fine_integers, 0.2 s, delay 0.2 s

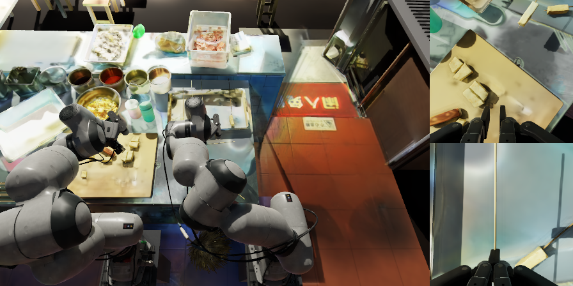R 486 -13 92, 3 -12 -99, -99 -11 -2, 2. L 386 355 220, 15 -19 -97, -77 -64 0, 17. Camera -184 -33 1255, 50 -2 -86, 0 -100 3
48603,-1253,9226,22801,-20522,1556,202,38575,35547,22003,27316,-12791,3341,1727

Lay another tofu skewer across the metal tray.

55312,-3323,9741,26374,-15734,1778,208,38592,35554,21992,27312,-12820,3325,1696
